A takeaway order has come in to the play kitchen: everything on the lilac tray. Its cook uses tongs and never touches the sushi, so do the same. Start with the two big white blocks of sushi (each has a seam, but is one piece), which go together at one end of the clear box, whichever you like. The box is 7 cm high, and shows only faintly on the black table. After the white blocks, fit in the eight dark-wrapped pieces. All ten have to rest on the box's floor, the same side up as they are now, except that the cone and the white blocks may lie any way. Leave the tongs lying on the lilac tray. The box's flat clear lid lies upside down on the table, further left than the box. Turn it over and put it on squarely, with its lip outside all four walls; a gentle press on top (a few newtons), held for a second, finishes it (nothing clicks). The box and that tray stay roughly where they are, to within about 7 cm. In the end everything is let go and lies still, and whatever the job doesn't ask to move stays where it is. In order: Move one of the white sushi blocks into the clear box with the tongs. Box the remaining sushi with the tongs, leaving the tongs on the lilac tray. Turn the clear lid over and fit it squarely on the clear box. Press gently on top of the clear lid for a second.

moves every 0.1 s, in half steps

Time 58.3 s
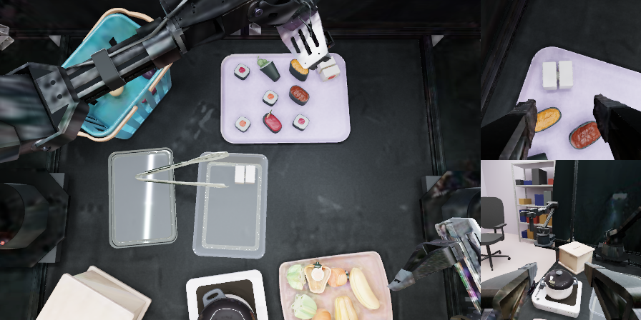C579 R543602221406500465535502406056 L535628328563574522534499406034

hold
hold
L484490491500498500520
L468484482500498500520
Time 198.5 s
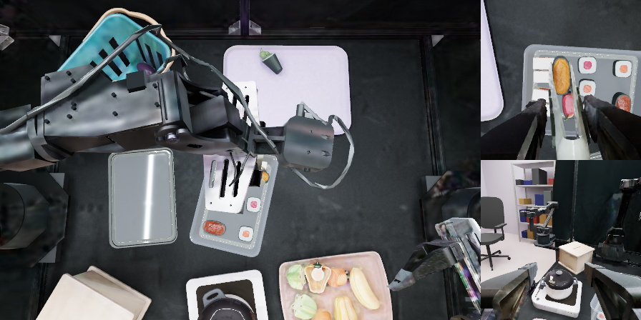C579 R543602221406500465535503406056 L504612267539592495487500401022

L482498469
L491496486
L497496495
L498496496
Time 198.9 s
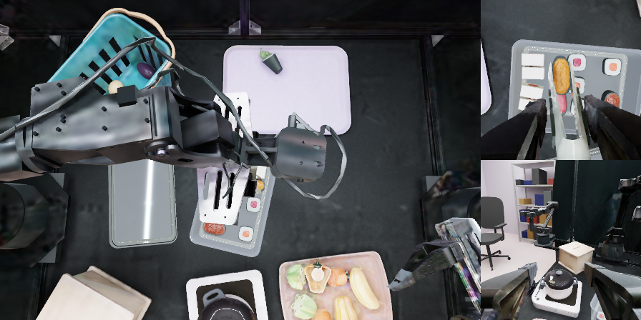C579 R543602221406500465535503406056 L502612264539592495489499401022

L500494497
L498494496
L498494496
L498498496
hold
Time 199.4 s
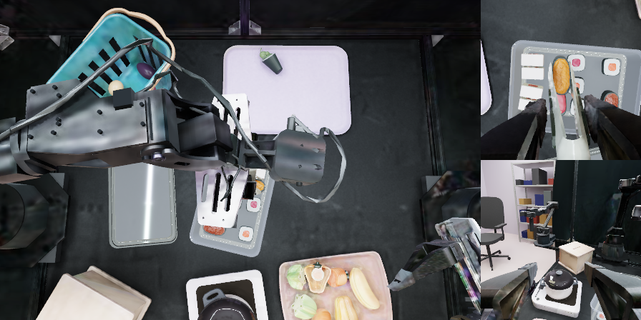C579 R543602221406500465535503406056 L502612264539592495488500401022

hold
hold
L502516501500502500490
L504532501501504498490
L503556503
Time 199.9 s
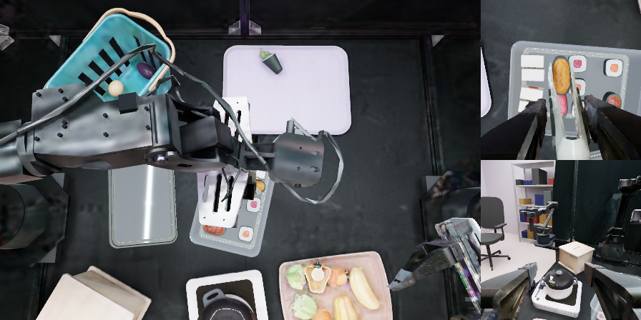C579 R543602221406500465535503406056 L502615264540592495488500401022

L502568501
L500564500
L500556500
L502546501
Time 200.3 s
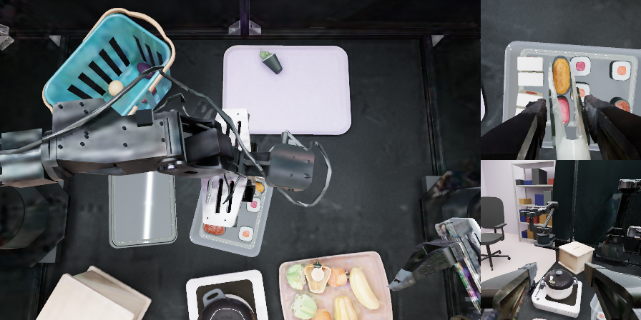C579 R543602221406500465535503406056 L502624264540591496487501401022

L502538501
L502526501
L502518501
L500516503
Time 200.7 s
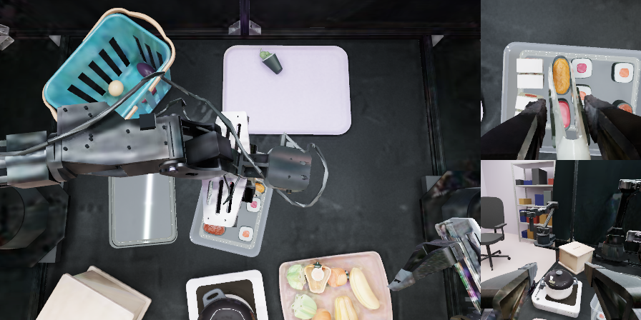C579 R543602221406500465535503406056 L502626264541591496487501401022

L500516500
L500514500
L500512503
L500510500
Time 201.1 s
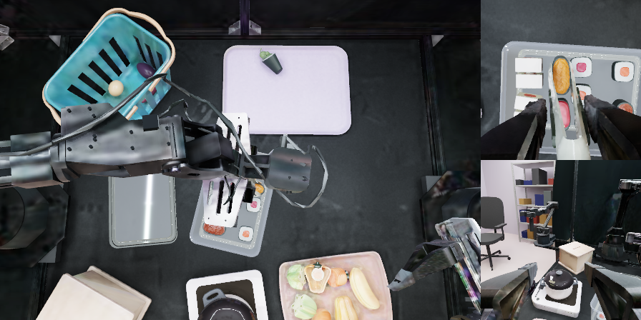C579 R543602221406500465535503406056 L502627264540591495487501401022

L500504500
L500504500
hold
hold
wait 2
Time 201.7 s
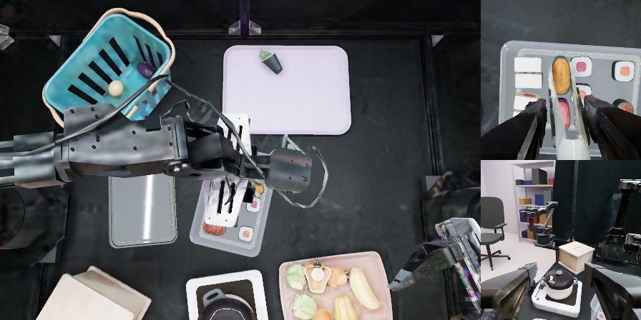C579 R543602221406500465535503406056 L502628264540592495486501401022

L499500502499500502514
L499500502499500502506
hold
L503496503
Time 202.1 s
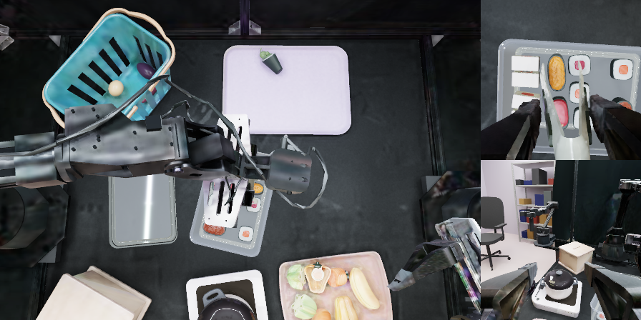C579 R543602221406500465535503406056 L502629263539592495486500401029

L503482503
L503470503
L503442503
L505422504
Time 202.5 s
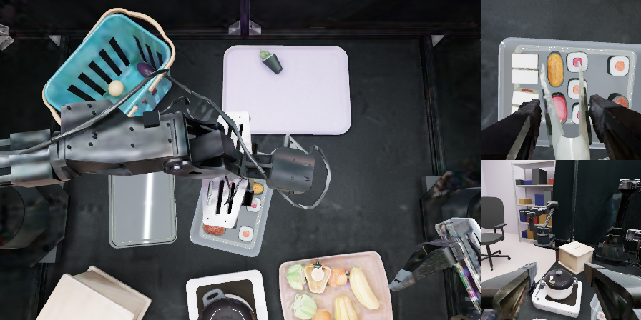C579 R543602221406500465535503406056 L502626263537593494485500401029

L505402515504502495500
L508388531505504494500
L512422569511512494500
L515464604515520492500
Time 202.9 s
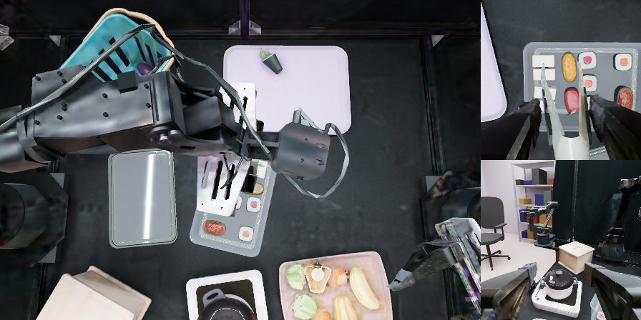C579 R543602221406500465535503406056 L503611269539592496479504402029

L517496624517522493500
L517502626517522493500
L515508619516520490500
L512514611514520491500
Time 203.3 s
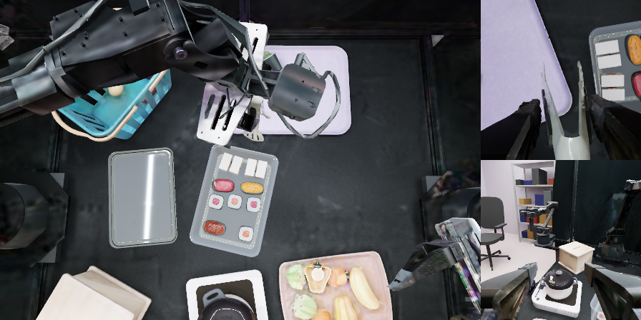C579 R543602221406500465535503406056 L505614290541591499464515408029

L511514608513520488500
L510514610513520488500
L509516609513518488500
L507516610513518488500
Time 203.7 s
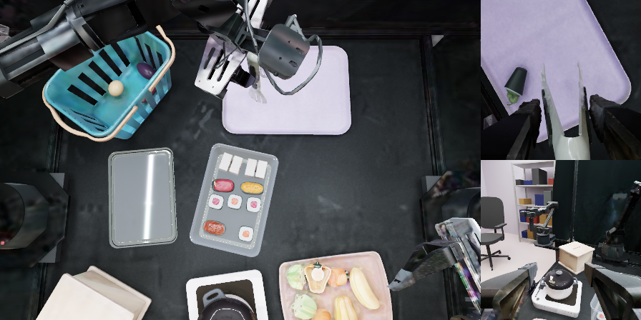C579 R543602221406500465535503406056 L506618307544590500453523415029

L507514607513518488500
L508514603512516489500
L507506580511512491500
L505502561507510492500
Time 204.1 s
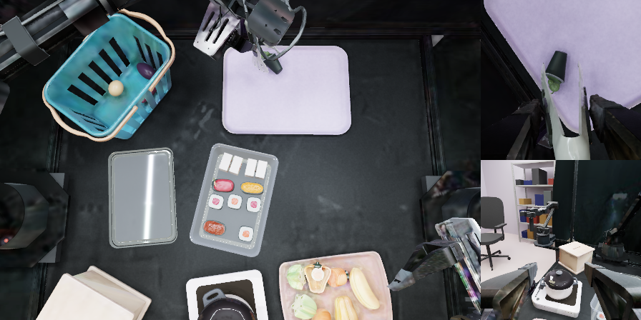C579 R543602221406500465535503406056 L506624324547588502445531423029

L506492532504506493500
L504486514
L505482504
L504482501
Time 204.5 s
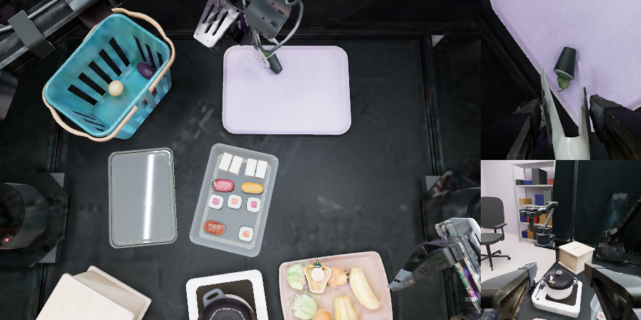C579 R543602221406500465535503406056 L507625328549587501443533425029

L503482503
L503482503
L503486503
L500490503
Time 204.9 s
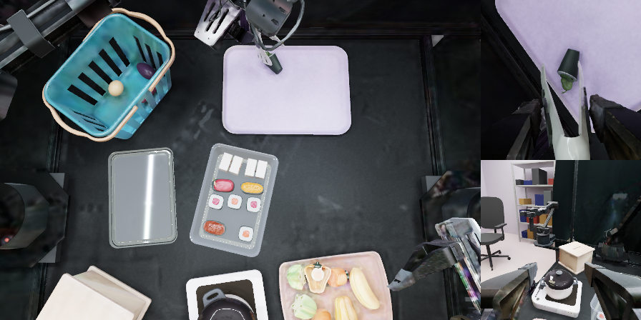C579 R543602221406500465535503406056 L507623328550587502444534425029

L499492502
L499496502
L499496502
L500496500
L501496498
L501496498
L501496498
L501496498
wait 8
L495504496503506500500
L494510492505514497500
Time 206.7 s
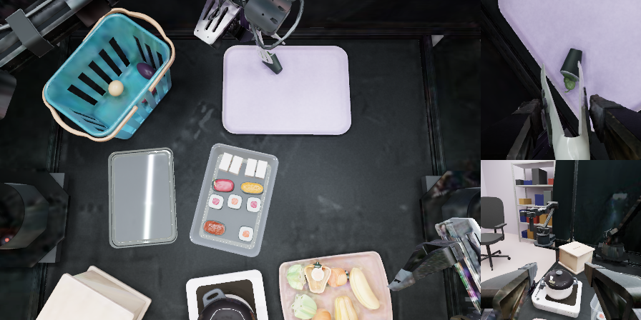C579 R543602221406500465535503406056 L507623328551586502442536427029

L495526490503512497500
L495542490498506499500
L494548495
L494546498
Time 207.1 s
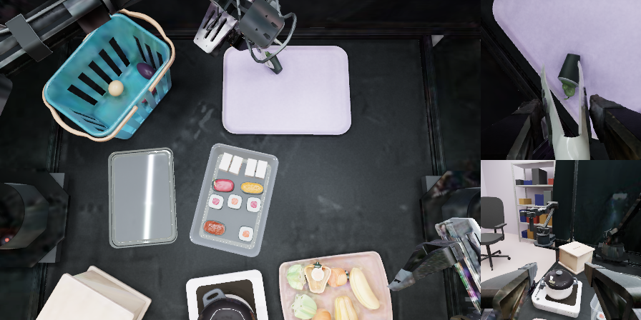C579 R543602221406500465535503406056 L507628327552585501440538430029

L493540499
L493534499
L493526499
L493518499
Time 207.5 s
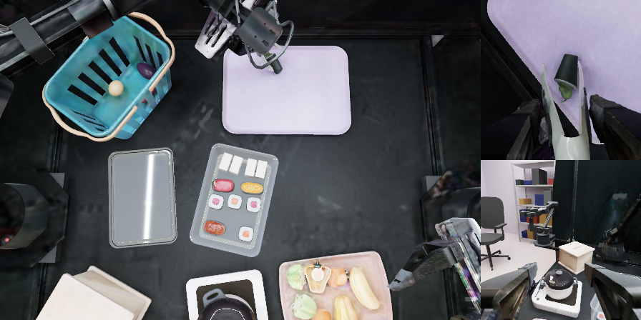C579 R543602221406500465535503406056 L507631327553585501440538430029

L493514499
L493512499
L493512499
L496510499
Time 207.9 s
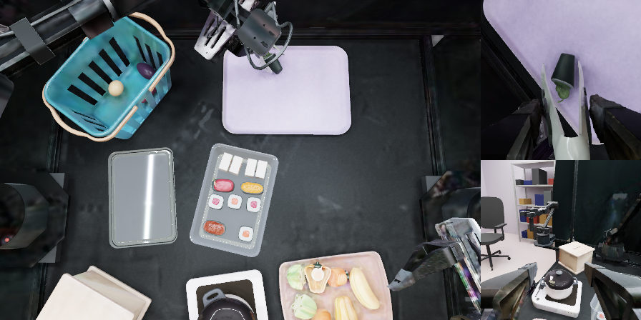C579 R543602221406500465535503406056 L507632327552585500440537429029

L498506499
L497504500
L497504500
hold
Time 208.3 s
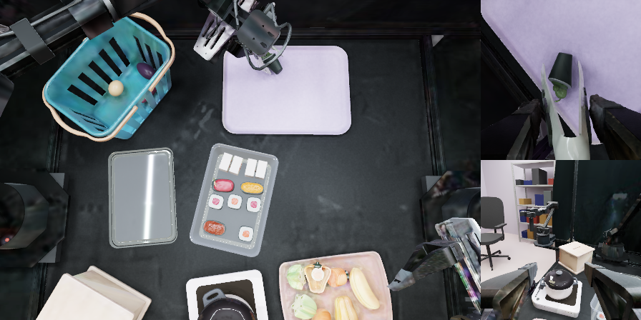C579 R543602221406500465535503406056 L506633327552586500440536429029

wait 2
L503502500
hold
L500504500500500500471
L500504500500500500471
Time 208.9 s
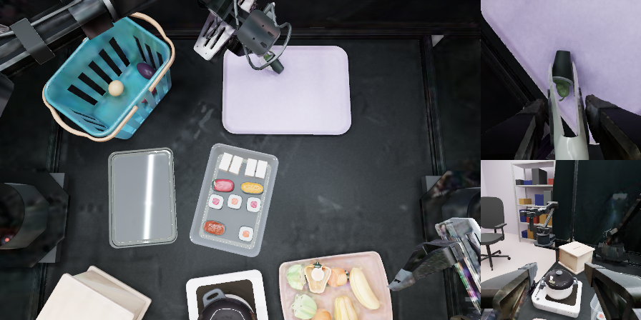C579 R543602221406500465535503406056 L506633327552585500440537429023

L500504500500500500477
L500502500502500501477
L500502500500500500477
L501484498
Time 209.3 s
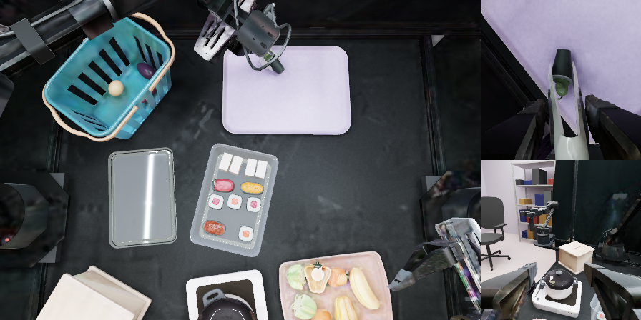C579 R543602221406500465535503406056 L506633327552586500440537429023

L501466496500498500490
L504440477499488502490
L507418458497480500490
L509416426495480503490
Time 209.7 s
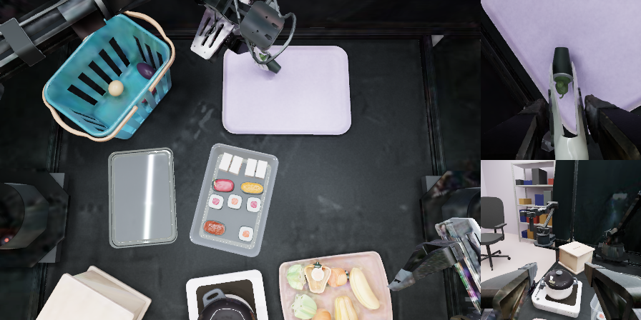C579 R543602221406500465535503406056 L505628325549587502445533423022

L510426397490484505490
L507438392489486506490
L503444391488486508490
L497454394488484508490
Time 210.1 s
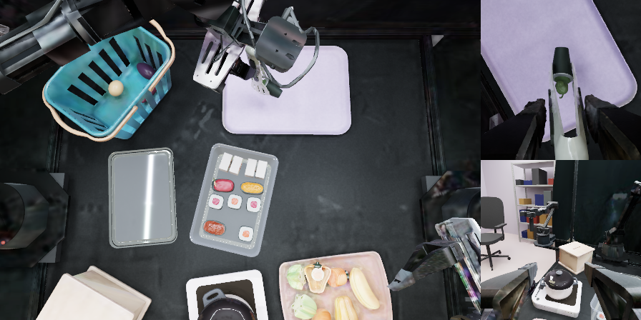C579 R543602221406500465535503406056 L506617306545589500455523414022

L496456395486484509490
L493464390486486509490
L491472386488486508490
L485484378489486506490
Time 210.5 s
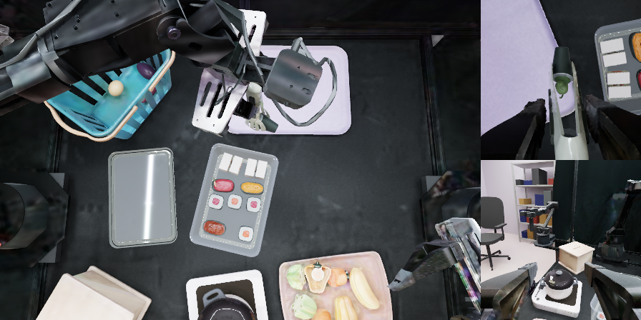C579 R543602221406500465535503406056 L504611288541591497464513407022

L481498369490488505490
L481504364490488505490
L481504364489488504490
L481506369490488505490
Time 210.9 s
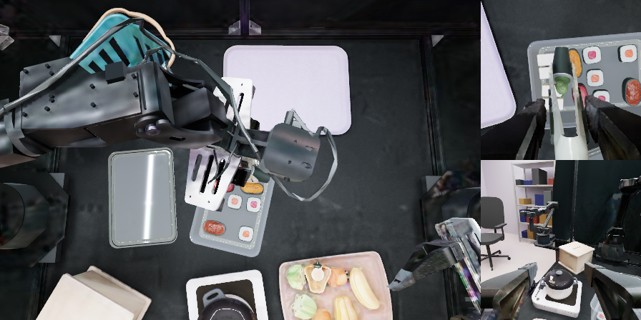C579 R543602221406500465535503406056 L501610268540592494472506404022

L481508379492490503490
L485508405495492503490
L488506429496496502490
L496506462
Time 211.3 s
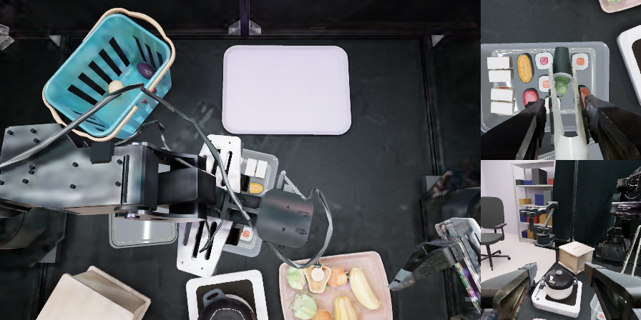C579 R543602221406500465535503406056 L498611250539592491478500402023

L499506483
L501504493
L501506496
L502504494
L504504493
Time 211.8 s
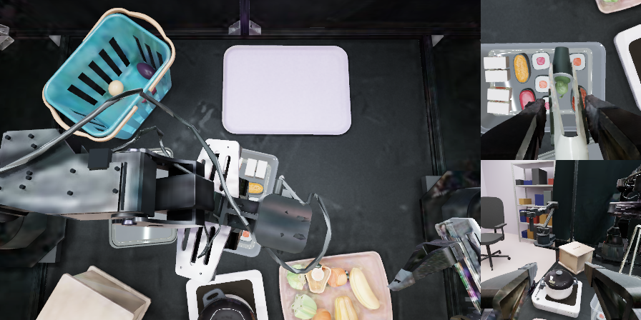C579 R543602221406500465535503406056 L498611249539592491479500402023

L502504494
L504504495
L503502497
L503504500
L503504500
L503504500
L503504500
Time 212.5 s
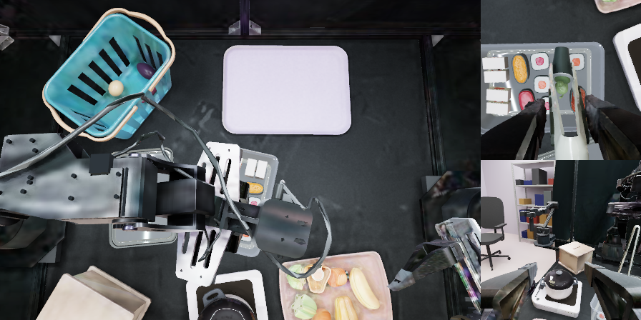C579 R543602221406500465535503406056 L498611249539592492478500402023

hold
hold
hold
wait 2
L495512503
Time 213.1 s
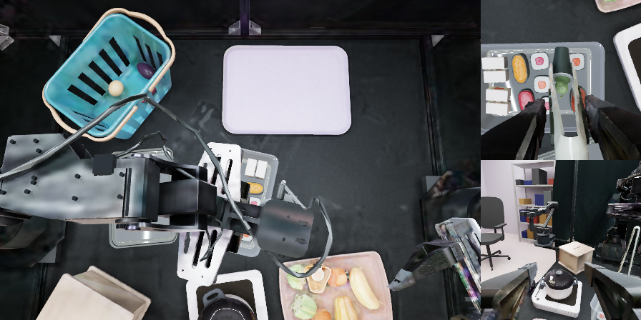C579 R543602221406500465535503406056 L498612249539592492478500402023

L488528508
L488554508
L489564506
L492560506
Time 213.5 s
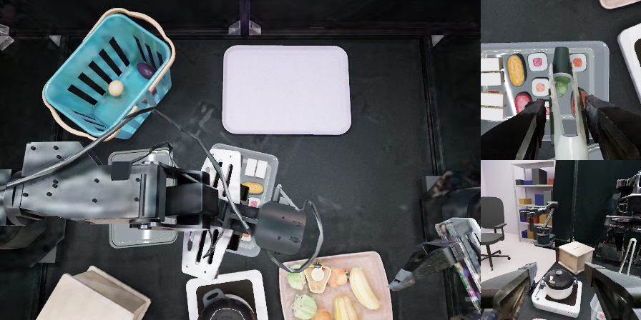C579 R543602221406500465535503406056 L498621249539592491478500402023

L492552506
L492542506
L492536506
L492524506
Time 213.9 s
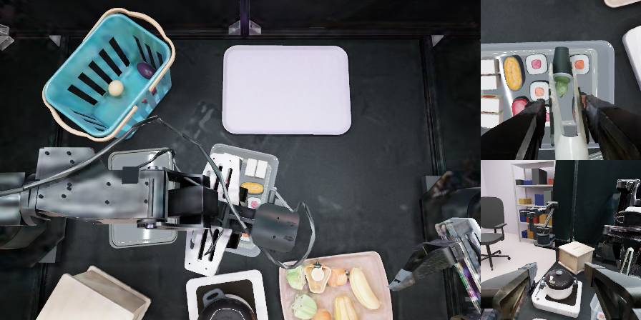C579 R543602221406500465535503406056 L498626249540591491478500402023

L492518506
L493512508
L492512506
L492510506
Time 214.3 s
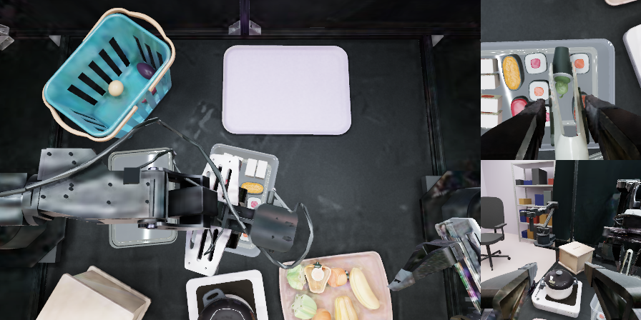C579 R543602221406500465535503406056 L497627248539592491478500403023

L495508506
L498502506
L499500504
hold
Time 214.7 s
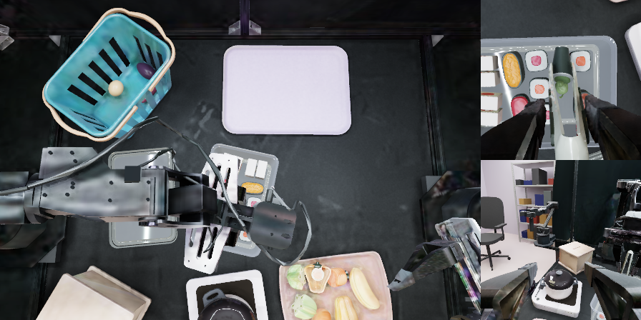C579 R543602221406500465535503406056 L497628249539592491478500402023

hold
hold
L499500502500498500514
L499500502500498500506
hold
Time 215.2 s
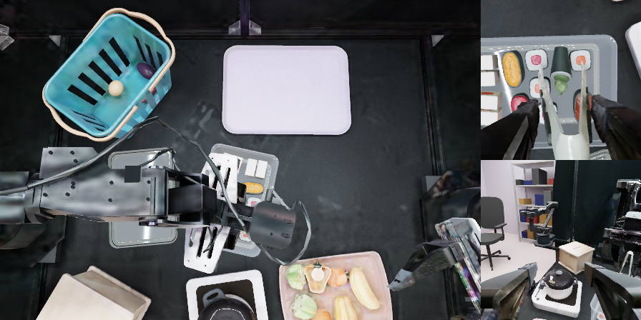C579 R543602221406500465535503406056 L497628249538592491478500402031

L502498501501498498493
L500482500500498500494
L500468500
L503432500
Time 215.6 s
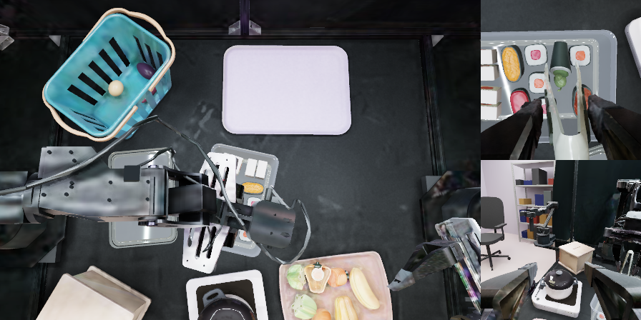C579 R543602221406500465535503406056 L496628249537593492479500402027

L506402500
L484390512501498496500
L462390525501496493500
L431424546501490493500
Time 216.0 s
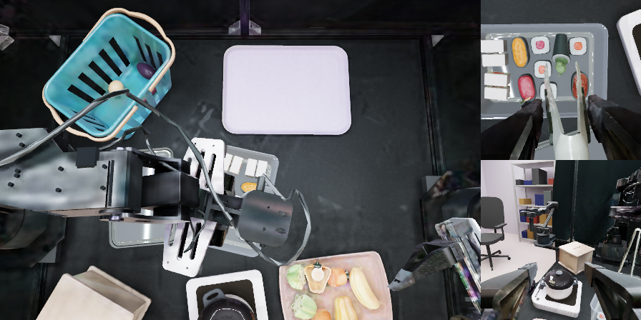C579 R543602221406500465535503406056 L491612252537592493481500402027

L410456557501486496500
L416484551501488498500
L433496537500494500500
L463502518
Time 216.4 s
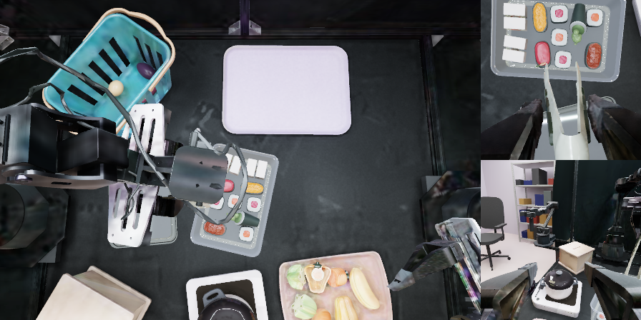C579 R543602221406500465535503406056 L479607260540592496487501401027

L485504505
L496504499
L500504497
L500504497
L500504497
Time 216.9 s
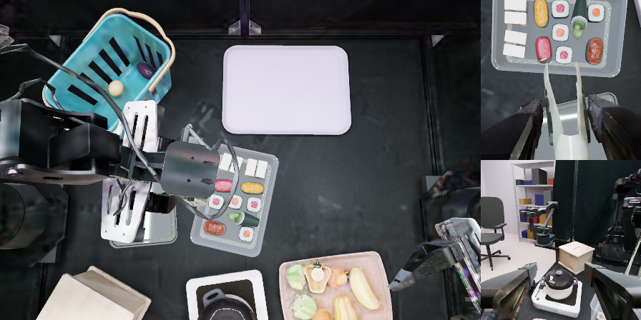C579 R543602221406500465535503406056 L477608261540592496487501401027

L514502515501496498500
L528504532501492496500
L556504567501484490500
L581500592500478484500
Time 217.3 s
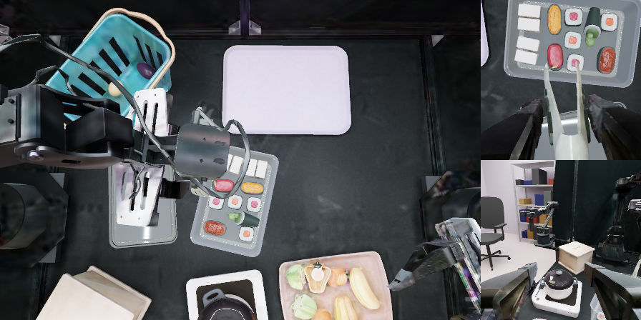C579 R543602221406500465535503406056 L480609265541591497491501400027

L598500613500474482500
L604500621500474479500
L609502625501474477500
L609504625501472477500
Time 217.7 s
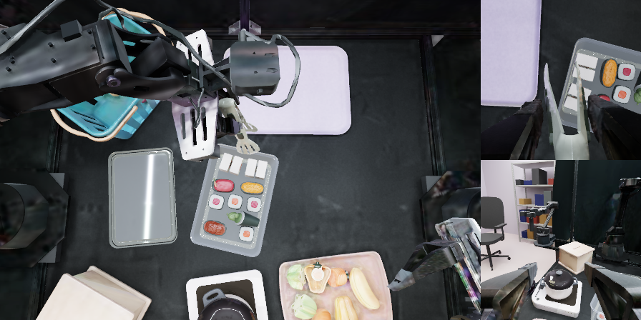C579 R543602221406500465535503406056 L499611288552585505509501400027

L607518618503474476500
L604528609503478476500
L600542604505480476500
L597550598505480476500
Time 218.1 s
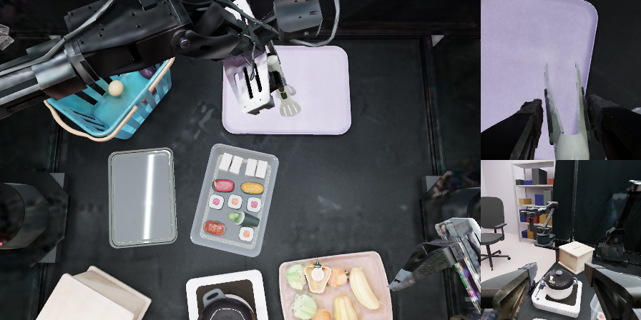C579 R543602221406500465535503406056 L514617304559580513520501402027

L597554596505482476500
L597556596505482476500
L579552583507484477500
L564546569506486478500
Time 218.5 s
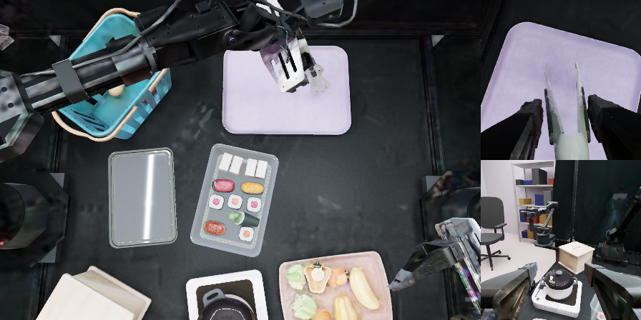C579 R543602221406500465535503406056 L530632321567571522531501405027

L531538538505492483500
L499540513505496486500
L464540492504498490500
L441542483502498494500
